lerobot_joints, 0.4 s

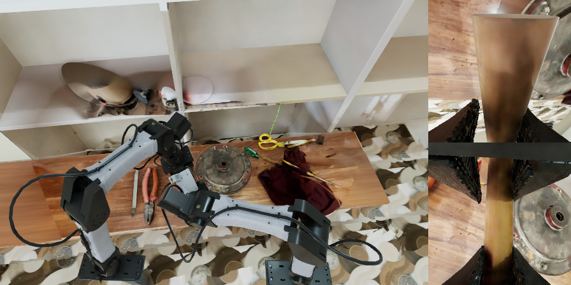R joints 73 100 78 -42 41 30, 227 39 153, 72 10 -68, 41 -86 30, 24. L joints -32 104 92 -69 16 -58, 290 72 143, -3 -31 -95, 41 -87 27, 36. Camera -128 -43 963, 55 2 -83, 4 -100 -1
{"right_j1.pos": 72.5, "right_j2.pos": 100.3, "right_j3.pos": 77.7, "right_j4.pos": -42.1, "right_j5.pos": 41.0, "right_j6.pos": 29.7, "right_grip.pos": 25, "left_j1.pos": -32.3, "left_j2.pos": 104.2, "left_j3.pos": 92.2, "left_j4.pos": -69.2, "left_j5.pos": 16.0, "left_j6.pos": -58.2, "left_grip.pos": 38}

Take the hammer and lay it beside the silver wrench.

{"right_j1.pos": 72.7, "right_j2.pos": 100.3, "right_j3.pos": 77.6, "right_j4.pos": -41.8, "right_j5.pos": 40.9, "right_j6.pos": 29.7, "right_grip.pos": 0, "left_j1.pos": -32.6, "left_j2.pos": 102.9, "left_j3.pos": 91.2, "left_j4.pos": -67.0, "left_j5.pos": 16.0, "left_j6.pos": -58.4, "left_grip.pos": 0}
